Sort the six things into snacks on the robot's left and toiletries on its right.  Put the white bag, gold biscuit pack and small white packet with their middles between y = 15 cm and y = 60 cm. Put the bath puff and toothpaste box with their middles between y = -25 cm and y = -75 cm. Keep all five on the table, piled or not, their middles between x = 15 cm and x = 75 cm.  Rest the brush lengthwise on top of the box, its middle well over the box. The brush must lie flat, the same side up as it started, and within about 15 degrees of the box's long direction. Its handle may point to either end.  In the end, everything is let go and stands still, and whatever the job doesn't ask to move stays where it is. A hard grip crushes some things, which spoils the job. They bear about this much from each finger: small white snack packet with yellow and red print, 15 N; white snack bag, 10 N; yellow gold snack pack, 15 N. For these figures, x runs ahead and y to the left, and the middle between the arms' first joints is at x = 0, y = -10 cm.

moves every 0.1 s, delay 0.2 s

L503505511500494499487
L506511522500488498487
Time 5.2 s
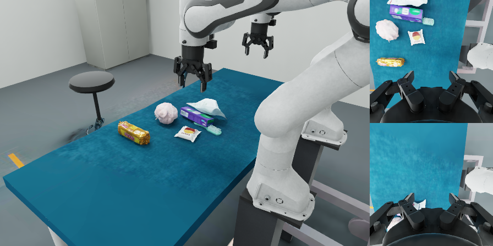C531 R584603575502600500579498438085e677519502 L504601477499600499580500440085e599518405

L509517534500481497490
L511523543500477495500
L509521536499481495500
L508522538499480495500
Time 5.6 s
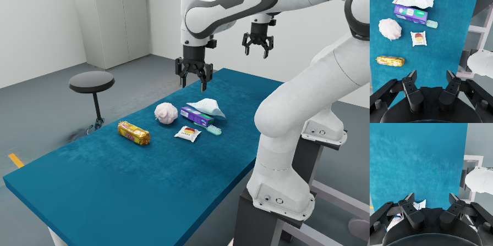C531 R584603575502600500579498438085e677519502 L507604484500600500589500454072e597516408

L507521540500478495500
L506517534500482495500
L507519537500480495500
L508520540500478494500
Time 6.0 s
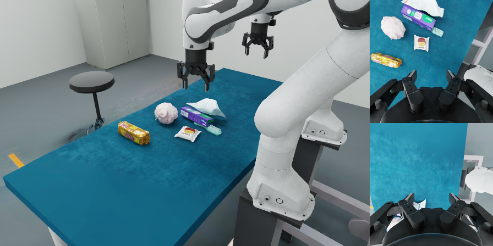C531 R584603575502600500579498438085e677519502 L509609493503600500595497469072e592514414

L506517534500481495500
L507519537500480495500
L508521540500478495500
L507518534500482495500
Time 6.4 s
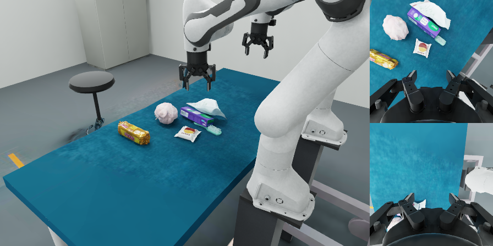C531 R584603575502600500579498438085e677519502 L512614503506600502599494489072e587512420

L508520537500480495500
L508521540500478494500
L506518534500481495500
L507520537500480494500
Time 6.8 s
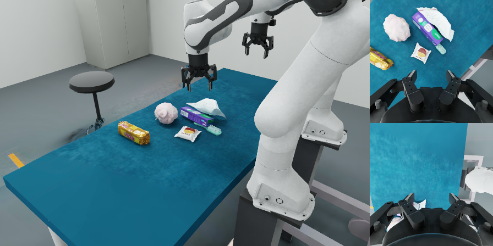C531 R584603575502600500579498438085e677519502 L514618513509600504599491508072e581511426

L508522541500478494500
L506519535500482495500
L508521538500480495500
L508522541500478494500
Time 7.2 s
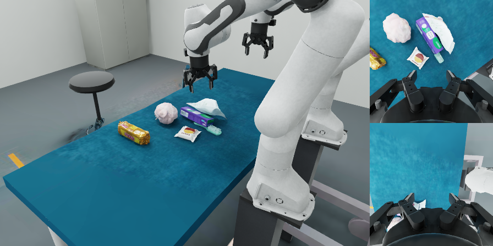C531 R584603575502600500579498438085e677519502 L517623522511599506596488526072e576510432

L507518534500481495500
L508520538500480494500
L509522540500478494500
L508519535500481494500
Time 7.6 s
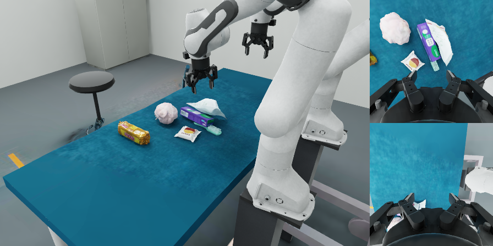C531 R584603575502600500579498438085e677519502 L519627531512599509589486543072e569511437

L508520535500482494500
L508518533500484495500
L507517531501484495500
L507516528500486496500
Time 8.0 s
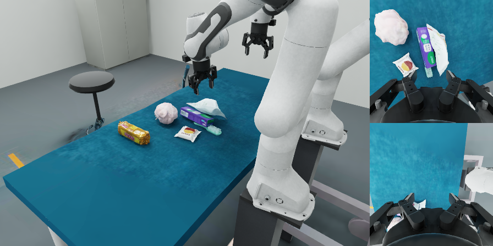C531 R584603575502600500579498438085e677519502 L521631540514598511580482558072e564512443

L506512520500490496500
L505511517500492497500
L504510516500493497500
L504509515500493498500
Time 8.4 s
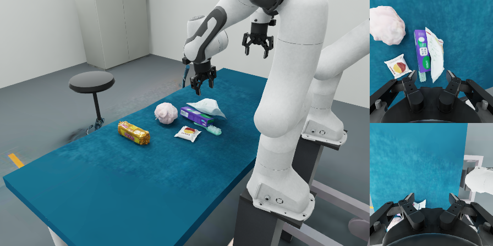C531 R584603575502600500579498438085e677519502 L522634544515598513574481564072e561513446

L504509515500493498500
L504509515499493498500
L504510514499493498500
L503510513499494498500
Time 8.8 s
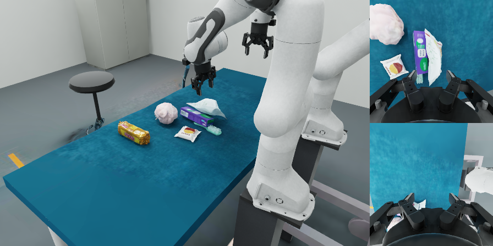C531 R584603575502600500579498438085e677519502 L523635548515598514569479569072e559513448

L502509510499496499500
L501507507
L501506506
L501505505
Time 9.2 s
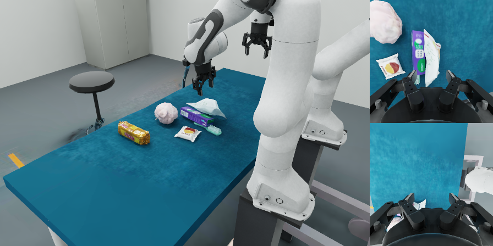C531 R584603575502600500579498438085e677519502 L523636549516598515567479571072e558514449

L501505504
L501505504
L501504503
L500503502
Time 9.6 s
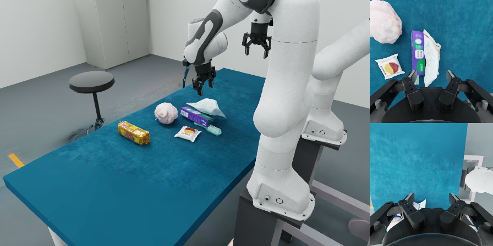C531 R584603575502600500579498438085e677519502 L524637550515598514566479572072e557514450

hold
hold
hold
L500498499
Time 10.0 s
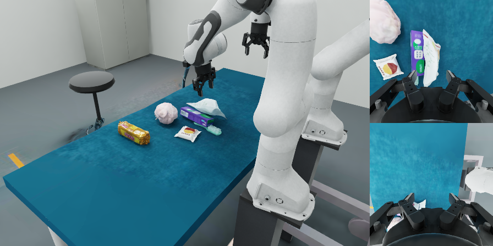C531 R584603575502600500579498438085e677519502 L524638551516598514566479572072e556515450

L500498499
L500499498
L500499498
L500499498
L500499498
L500499498
L500499498
L500499498
L500499498
L500499498
L500499498
L500499498
L500499498
L501507498
L502514498
L504525498
L505534500500499501500
L506540504
L506541506
